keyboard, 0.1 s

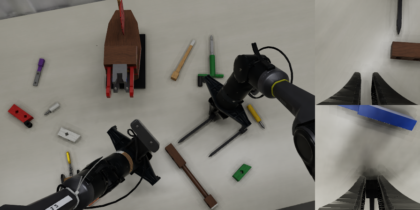R 156 886 286, -21 97 -15, 59 0 -81, 13. L -29 861 192, 37 81 46, 66 13 -74, 13. Camera 904, 0 94 33, 100 0 0

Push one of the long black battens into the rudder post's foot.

R> x13 L> d4 f2 s4 e1 l1 x1
